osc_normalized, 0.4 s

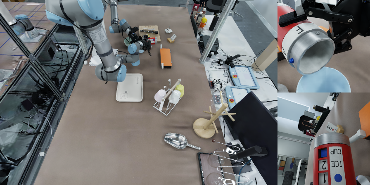R 444 114 137, 47 83 -29, 9 -38 -92, 68. L 366 115 67, 64 -56 -52, -65 -76 0, 74. Camera 413 -1138 1000, -3 58 -81, 100 6 0

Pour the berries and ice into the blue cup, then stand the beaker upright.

[-0.070, 0.064, 0.055, -0.207, -0.446, 0.191, 0.36, 0.000, 0.000, 0.000, 0.000, 0.000, 0.000, 0.20]
